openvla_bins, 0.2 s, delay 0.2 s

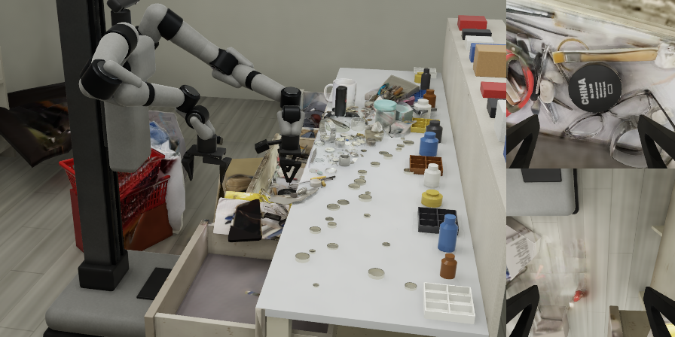R -138 29 2016, -4 92 39, 98 12 -18, 89. L 111 17 2173, -4 93 37, -2 -37 93, 83. Camera 775, 0 -92 -39

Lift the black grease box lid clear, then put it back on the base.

128 128 128 128 128 128 252 128 129 128 128 128 128 236
